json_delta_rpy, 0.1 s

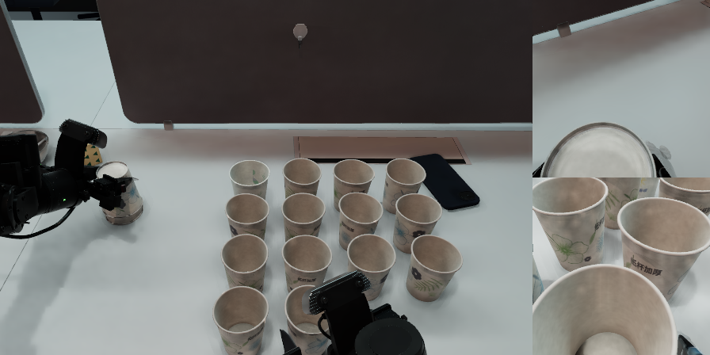R 283 -53 58, 80 42 -42, 46 -89 0, 86. L 547 274 87, 79 -44 -42, -48 -88 -1, 55. Camera -34 11 583, 76 0 -65, 0 -100 0

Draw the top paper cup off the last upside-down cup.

{"right": {"position": {"x": -4.6, "y": -2.8, "z": 6.9}, "grip": 1.00}, "left": {"position": {"x": -0.9, "y": -0.1, "z": 10.9}, "rotation": {"roll": -0.1, "pitch": 0.4, "yaw": 0.0}, "grip": 0.56}}
